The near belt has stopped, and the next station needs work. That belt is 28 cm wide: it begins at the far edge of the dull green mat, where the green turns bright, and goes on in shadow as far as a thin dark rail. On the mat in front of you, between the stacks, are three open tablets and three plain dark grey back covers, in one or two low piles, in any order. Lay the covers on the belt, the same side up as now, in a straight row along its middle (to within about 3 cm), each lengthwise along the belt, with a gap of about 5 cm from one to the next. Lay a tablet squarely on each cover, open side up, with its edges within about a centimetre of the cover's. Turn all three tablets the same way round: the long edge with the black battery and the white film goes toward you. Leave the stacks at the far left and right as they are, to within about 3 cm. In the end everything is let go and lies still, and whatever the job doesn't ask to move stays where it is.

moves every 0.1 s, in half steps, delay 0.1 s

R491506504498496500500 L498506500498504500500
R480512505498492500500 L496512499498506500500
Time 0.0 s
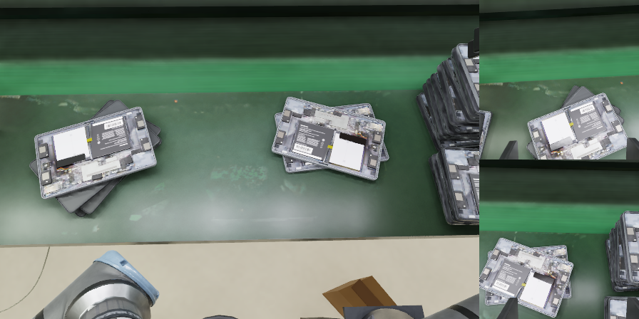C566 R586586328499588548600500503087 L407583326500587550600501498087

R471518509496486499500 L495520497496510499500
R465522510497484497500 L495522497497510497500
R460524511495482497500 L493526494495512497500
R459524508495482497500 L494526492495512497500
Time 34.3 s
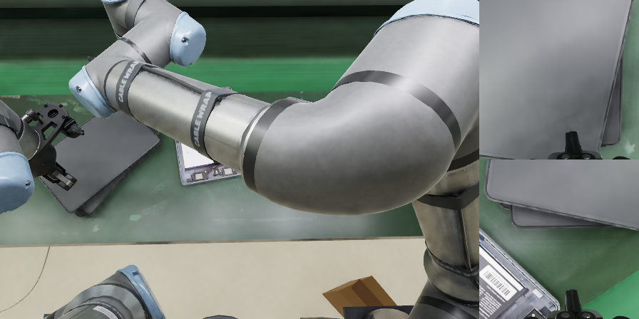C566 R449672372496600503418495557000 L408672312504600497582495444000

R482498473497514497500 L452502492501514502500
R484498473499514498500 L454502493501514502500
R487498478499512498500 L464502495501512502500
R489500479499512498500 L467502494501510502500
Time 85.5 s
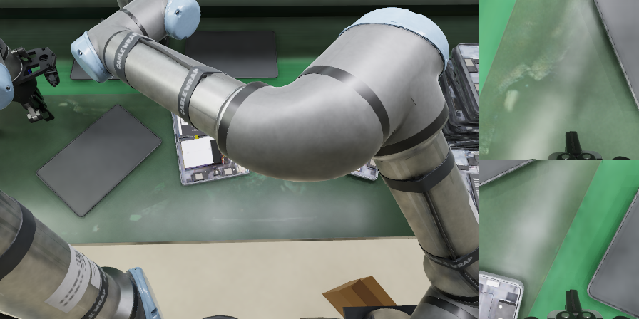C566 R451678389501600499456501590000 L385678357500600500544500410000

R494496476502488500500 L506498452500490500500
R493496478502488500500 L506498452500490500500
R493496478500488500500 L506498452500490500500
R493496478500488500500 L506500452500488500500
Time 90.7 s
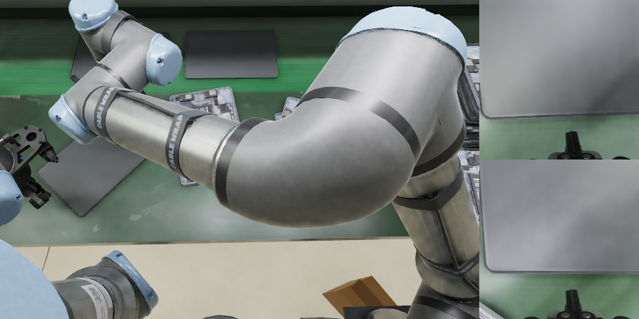C566 R441680363500600500425500566000 L393680308500600500574500433000

R500504498 L500502498
R500504498
R500504500
hold
hold
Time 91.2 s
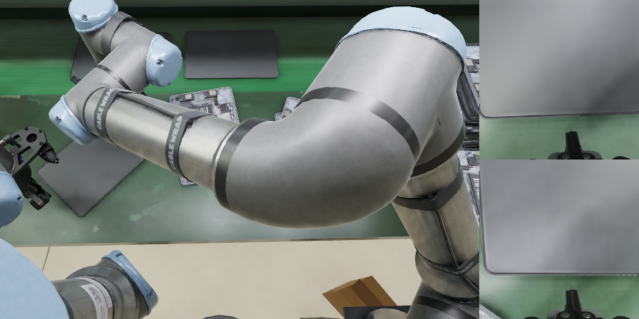C566 R441680363500600500425500566000 L393681308500600500575500433000

hold
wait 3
R500506500 L500510498500498500500
R500514500500498500500 L502518499
R500522500 L503526497
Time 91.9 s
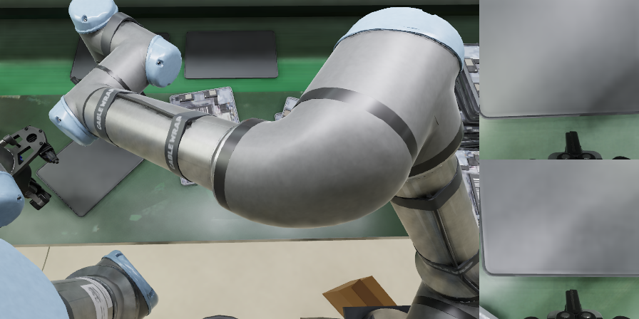C566 R441681363500600500425500566000 L393681308500600500575500434000

R500526498 L503530497
R502524499 L503524497
R502520499 L502520499
R502516499 L502516499
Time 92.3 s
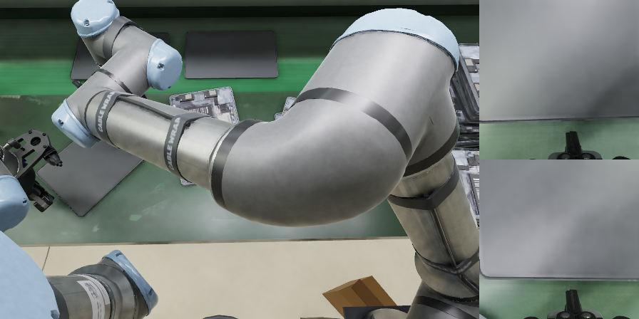C566 R441683363500600500425500566000 L393684307500600500575500434000

R500516498 L502514500
R501514496 L504512501
R499512496 L503510503
R498510493 L503506503
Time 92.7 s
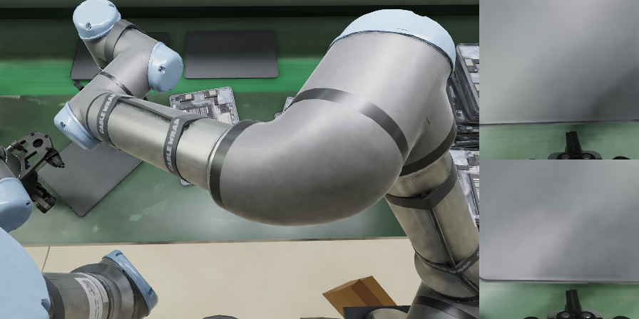C566 R441684363500600500425500566000 L393686307500600500575500434000

R498506493 L505504505
R496504493 L505502505
R498504493 L505502505
R498502493 L505500505
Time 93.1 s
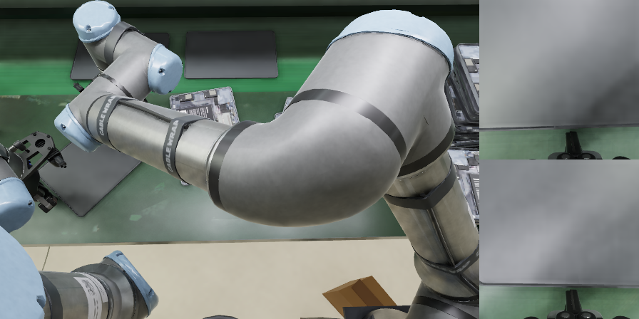C566 R440685362500600500425500566000 L394686308500600500575500434000

R494502490 L502500507
R492502490 L502500507
R494502490 L500500506
R496502493 L501500504
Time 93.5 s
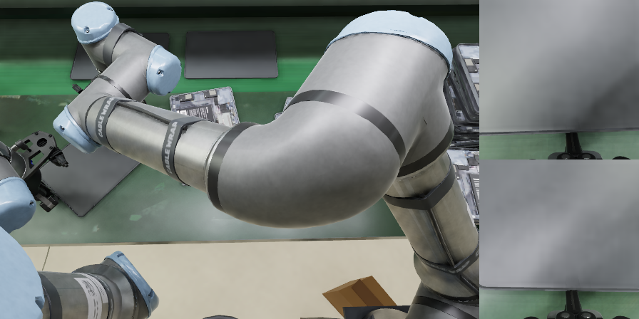C566 R440685361500600500425500566000 L394687308500600500575500434000

R497502495 L501498504
R497502495 L501498504
R497502495 L501498504
R497490495 L501486504
R497478495 L501474504
R497470495 L501468504
R495470495 L501472504
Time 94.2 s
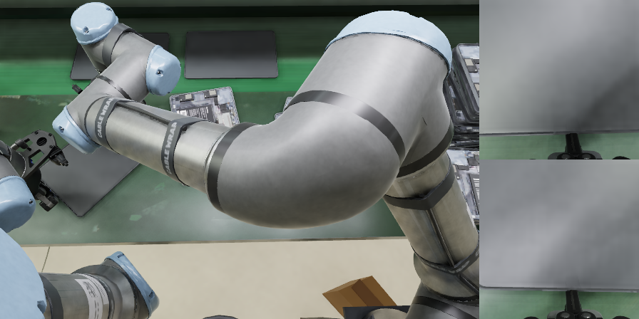C566 R440685361501600500425501566000 L394685308500600500575500434000

R495474495 L501480502
R495484495 L501486502
R495488495 L501492502
R495492497 L499494504
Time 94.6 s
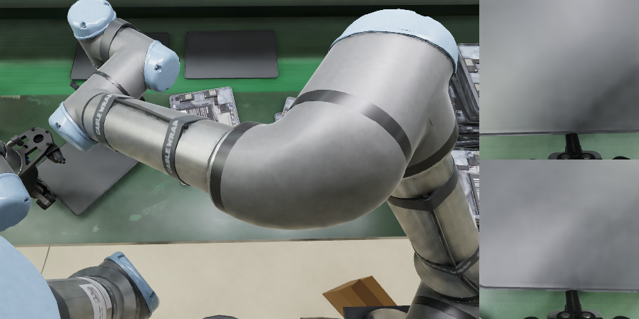C566 R440682361501600500425501566000 L395683308500600500575500434000

R495492497 L499496504
R495494497 L499498504
R495494497 L499498504
R495494497
R495494497
R495494495
R495496495
R495496495
R495496495
R495496495
R506490500 L508494508
R516486502 L517488515
R528482505500502502500 L526484519500502500500
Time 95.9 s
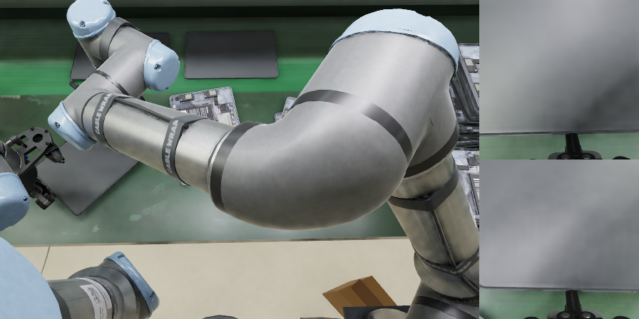C566 R440682361501600500425501566000 L395682308500600500575500434000

R535480509 L533480523
R535482507500504502500 L532480522500504500500
R537484509 L532484527500506500500
R538488512500506502500 L532488529502506500500
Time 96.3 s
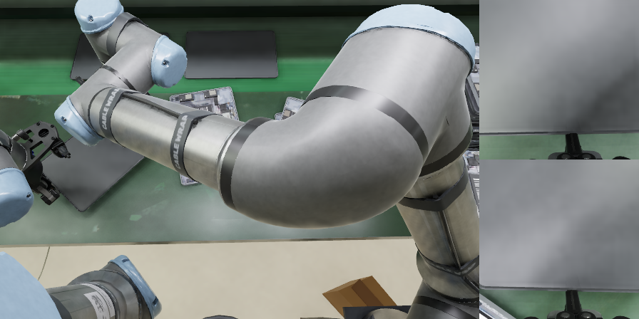C566 R445680363501600500426500567000 L398680311500600499575500433000

R540490514500506502500 L533490531502506500500
R542492515500506502500 L535494533502506499500
R541494517500506500500 L535496533502506499500
R541494517500506500500 L536496536500508498500
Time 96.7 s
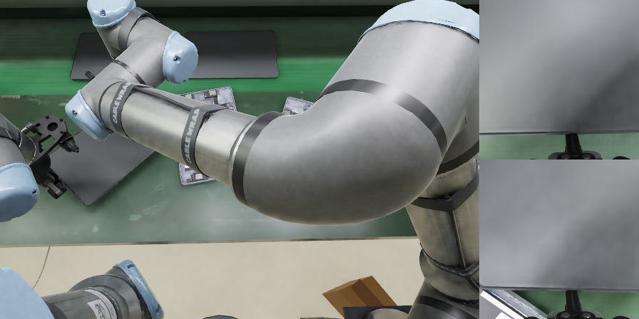C566 R449679365500600500427500569000 L401679313500600499573500432000

R541494517500506500500 L536496536500508498500
R543494517500506500500 L536496536500508500500
R543494517500506502500 L538496536500506500500
R541494517500506502500 L536496536502506500500
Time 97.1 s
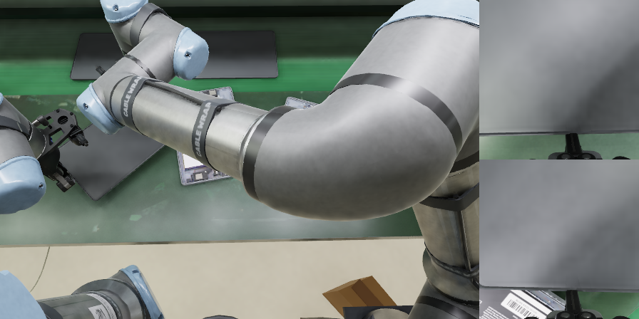C566 R455679367501600500430501571000 L406679318500600499571500429000

R541494517500506502500 L536496536502506500500
R541494517 L536496536502506499500
R541494517500506502500 L536496536502506499500
R543496517 L536496536502508499500
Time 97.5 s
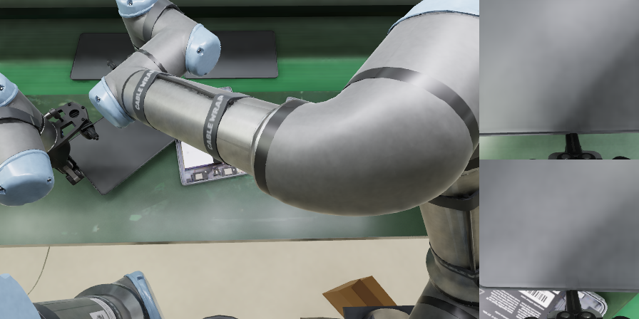C566 R460679369501600500431501573000 L410679321500600499569500428000

R543496517500506500500 L536496536500508498500
R544496515500506500500 L538496536500508500500
R544494515500506500500 L538496536500506500500
R544494515500506500500 L539496534500506500500
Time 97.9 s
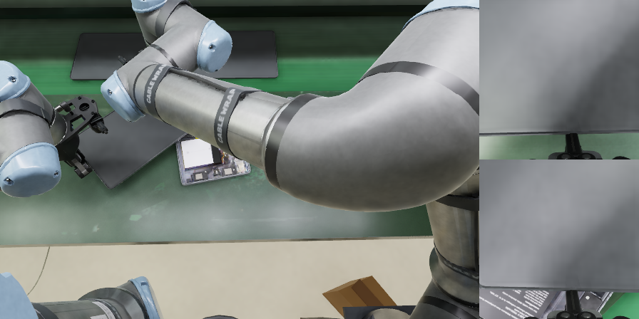C566 R466678372501600500433501575000 L414679325500600499567500425000

R541494517500506502500 L539496534502506500500
R541494517500506502500 L539496534502506499500
R541494517500506502500 L539496534502506499500
R542494515500506502500 L538496536502506499500
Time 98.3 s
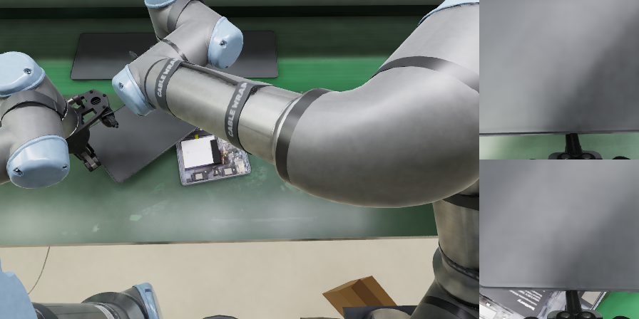C566 R471678374501600500435501576000 L418678328500600499565500424000

R544494515500506502500 L538496536502508499500
R544494515500506500500 L538496536500508500500
R544494515 L538496536500508500500
R544496515500506500500 L538496536500506500500
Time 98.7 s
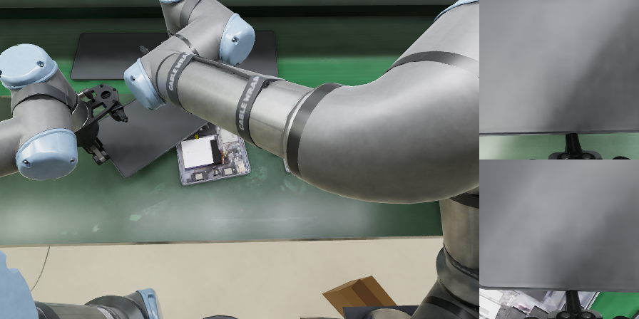C566 R477678377501600500438501578000 L423678333500600500563500422000

R544496515 L539498534500506500500
R544496515500506502500 L541498535502506499500
R544494515501506502500 L541496535502506499500
R542494515501506502500 L541496535502506499500
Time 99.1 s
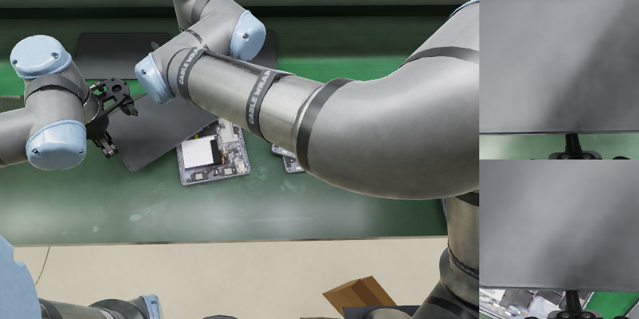C566 R482678379501600500440501580000 L427678336499600499561500421000

R542494515500506502500 L541496535502508499500
R542494515500506502500 L541496535500508498500
R544494515500506500500 L541496535500508498500
R544496515500506500500 L541496535500506498500
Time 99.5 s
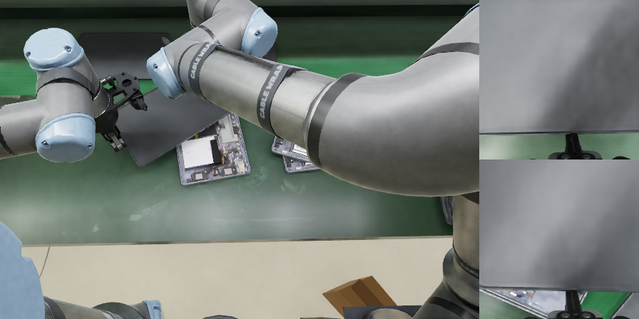C566 R488677381500600500442500581000 L431678340500600500558500419000

R544496515500506500500 L541496535500506500500
R544496515500506500500 L543496535500506500500
R544496515500506500500 L543496535500506500500
R544494515500506502500 L541496535500508500500
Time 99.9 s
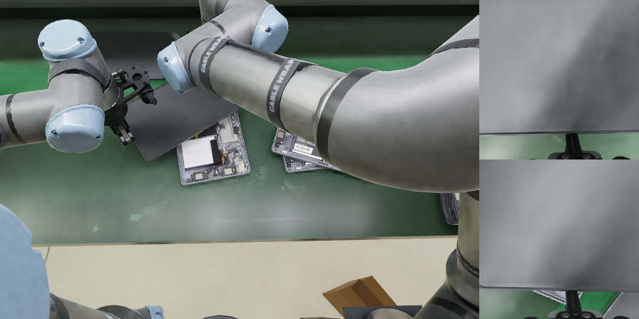C566 R493677383501600500444501583000 L436677344499600499556500417000

R544494513500506502500 L543496535502508499500
R542494513500506502500 L541496533502508499500
R542494513500506502500 L541498533502506499500
R542496515500506502500 L543498534500506498500
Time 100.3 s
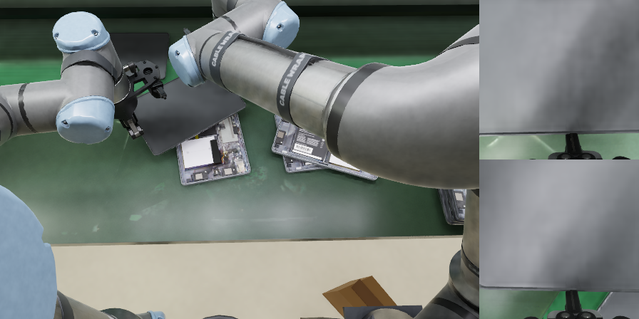C566 R499677385501600500446501584000 L440677347499600500554500416000

R544496515500506500500 L543498534500506498500
R544496515500506500500 L543498534500506498500
R544496513500506500500 L543498534500508498500
R544496513500506500500 L543498534500508498500
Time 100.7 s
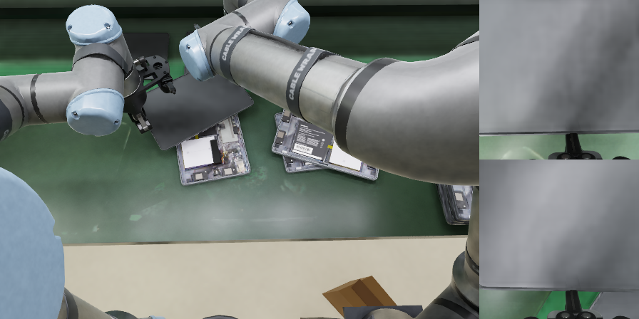C566 R504676387501600500449501586000 L445677351500600500552500414000

R544496513500506500500 L543498534500508498500
R544498513500506502500 L545498534500506500500
R544498513500506502500 L545498534500506500500
R544498513501506502500 L545498534500506500500
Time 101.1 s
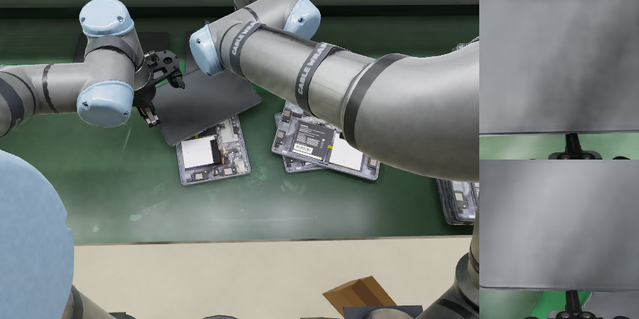C566 R510676389501600499451501587000 L449677355500600499549500413000

R542498513501506502500 L543498534502506500500
R542496513501506502500 L543498534502508499500
R542496513 L543498534502508499500
R542496513500506500500 L545500534500508498500
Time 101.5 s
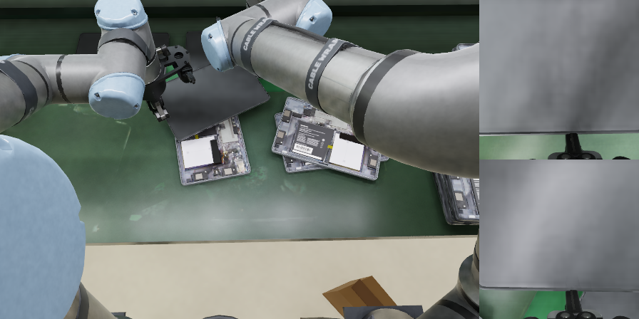C566 R515676391500600500454500589000 L454677358499600500547500412000

R542496513 L545500534500508498500
R542498513500506500500 L546500532500506498500
R544498513500506500500 L546498532500506498500
R542496515500506500500 L546498532500506498500
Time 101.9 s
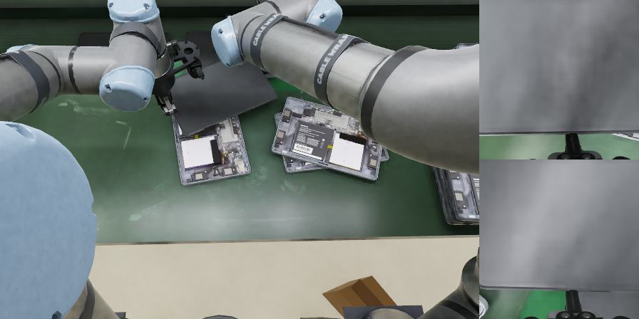C566 R521676393501600500456500590000 L459677362499600500544500410000

R544496515500506502500 L546498532500506498500
R542496515500506502500 L546498532500508498500
R542498515500506502500 L546498532500508498500
R542498513500506502500 L546500532500508500500
